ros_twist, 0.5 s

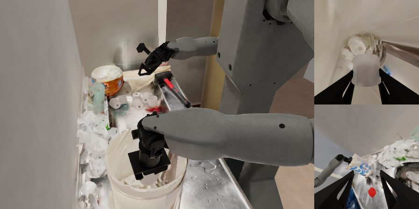R 457 -125 412, 65 76 -10, 41 -46 -79, 67. L 505 384 327, 6 -20 -98, -98 -22 -2, 47. Base. Camera 545 842 909, -12 -81 -58, -99 15 0

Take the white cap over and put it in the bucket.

right_twist: {linear: {x: 0.000, y: 0.000, z: 0.000}, angular: {x: 0.00, y: 0.00, z: 0.00}}
right_gripper: {position: 0.068}
left_twist: {linear: {x: 0.013, y: 0.000, z: -0.055}, angular: {x: 0.04, y: 0.02, z: -0.15}}
left_gripper: {position: 0.004}
cmd_vel: {linear: {x: 0.000, y: 0.000}, angular: {z: 0.000}}
